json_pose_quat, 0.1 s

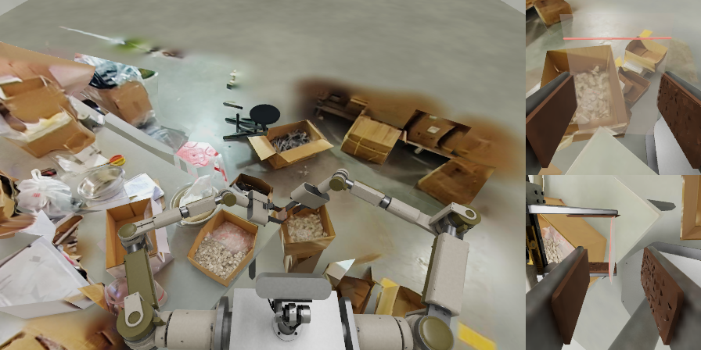R 516 -70 190, -2 57 -82, 4 -82 -57, 35. L 513 -20 137, 3 -82 -57, -100 -3 0, 56. Camera -128 72 1197, 64 -1 -77, 2 -100 2
{"right": {"position": [0.516, -0.070, 0.190], "rotation": [0.299, -0.954, -0.019, 0.002], "gripper": 0.035}, "left": {"position": [0.513, -0.020, 0.137], "rotation": [0.320, 0.638, -0.617, 0.332], "gripper": 0.056}}

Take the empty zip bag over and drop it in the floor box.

{"right": {"position": [0.514, -0.058, 0.173], "gripper": 0.027}, "left": {"gripper": 0.053}}
